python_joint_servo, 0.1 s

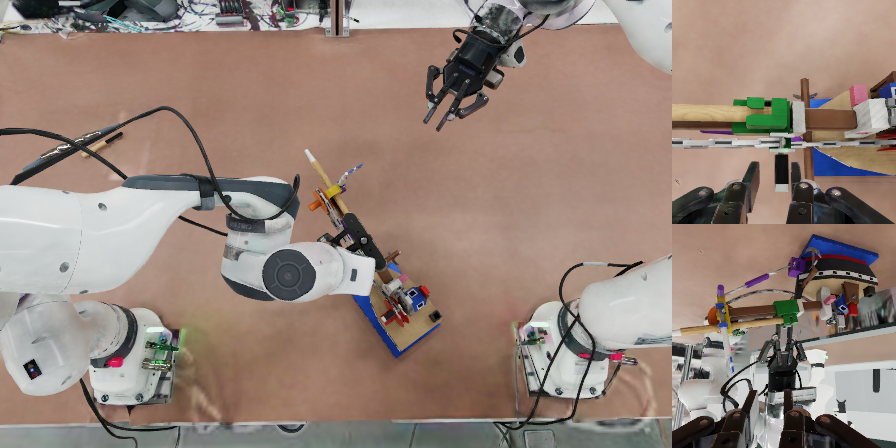R joints 0 13 19 -104 48 76 49, 371 -178 374, -73 56 -40, -60 -80 -2, 22. L joints -58 -1 -20 -141 32 155 -47, 132 -8 202, 30 -27 -92, -83 -54 -11, 26. Camera -85 18 1042, 34 0 -94, -1 -100 -1
right.servo_j([-0.008, 0.234, 0.330, -1.817, 0.846, 1.327, 0.861])
right.gripper.move(0.022)
left.servo_j([-1.020, -0.022, -0.351, -2.452, 0.556, 2.709, -0.823])
left.gripper.move(0.026)

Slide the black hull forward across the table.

right.gripper.move(0.021)
left.servo_j([-1.027, -0.024, -0.352, -2.447, 0.558, 2.704, -0.843])
